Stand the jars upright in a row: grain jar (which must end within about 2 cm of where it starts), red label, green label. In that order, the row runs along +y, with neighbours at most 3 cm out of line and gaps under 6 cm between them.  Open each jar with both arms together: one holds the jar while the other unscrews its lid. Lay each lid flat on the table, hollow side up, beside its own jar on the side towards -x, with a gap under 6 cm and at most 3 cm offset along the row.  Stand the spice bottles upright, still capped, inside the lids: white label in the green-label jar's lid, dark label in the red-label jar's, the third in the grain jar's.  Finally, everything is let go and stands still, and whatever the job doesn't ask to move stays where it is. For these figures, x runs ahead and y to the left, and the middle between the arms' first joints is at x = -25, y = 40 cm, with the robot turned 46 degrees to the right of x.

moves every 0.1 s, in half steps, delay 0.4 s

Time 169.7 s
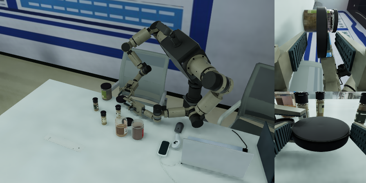C534 R470799671453517413412500547074e476736763 L473801664425500566500400500028e596787611

L500500500500500500489
hold
hold
hold
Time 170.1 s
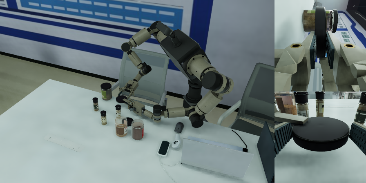C534 R470799671453517413412500547073e476736763 L473801664425500566500400500012e596787611

hold
R500500500500500500514
hold
hold
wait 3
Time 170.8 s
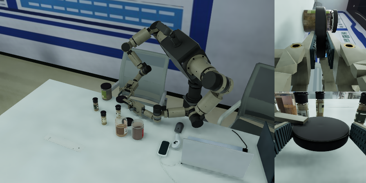C534 R470799671453517413412500547074e476736763 L473801664425500566500400500012e596787611

R504500508
R509500516
R511498521
R512496524
R511496523
R508496518
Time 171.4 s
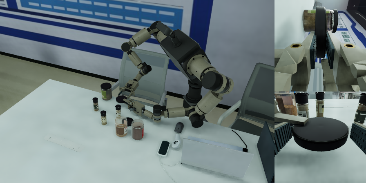C534 R470799672453517413412500547075e475736763 L473801664425500566500400500012e596787611

R508488514 L500494500
R506480513 L500486500
R506478513 L500484500
R506478513 L500484500
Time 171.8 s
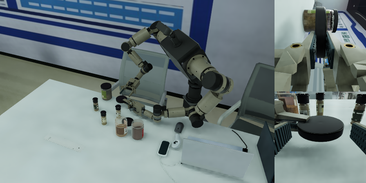C534 R473798677453517413412500547075e475736765 L473801664425500566500400500012e596787611

R506478513 L500484500
R506478513 L500484500
R506476513 L501484503e503504493
R505484508 L501488503e502504490
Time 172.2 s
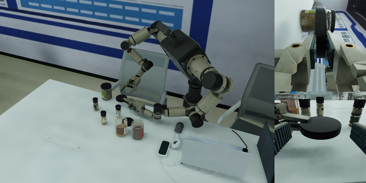C534 R474794679453517413412500547075e474733766 L473798664425500566500400500012e596787612

R501494503 L500496500
hold
hold
hold
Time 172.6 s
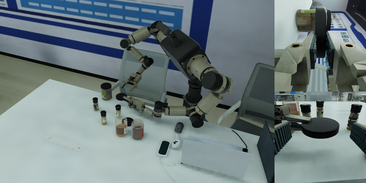C534 R476789682453517413412500547075e473730768 L473795664425500566500400500012e597788611

L501500498499500502490e499500497
L500500494494500504490e500502494
L502498488488502508490e499502491
L504496482482502515490e500502487
L504498478478502519490e503504482
